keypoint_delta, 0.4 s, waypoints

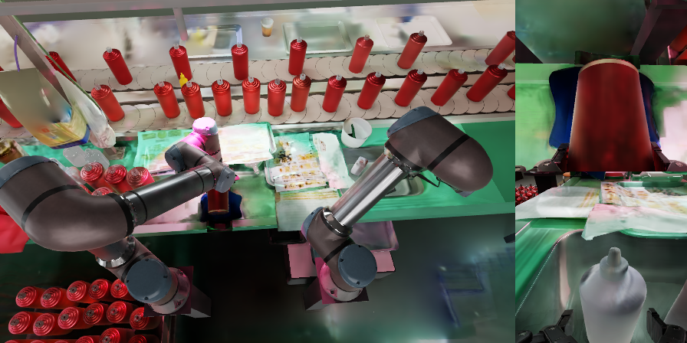R 479 1106 595, -78 62 -11, -14 0 99, 78. L -168 986 511, 2 97 -24, -100 1 -7, 81. Camera 1072, -1 86 52, 100 1 0

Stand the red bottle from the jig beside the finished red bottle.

R504474501502499495500499504 L502502488537500502457501496
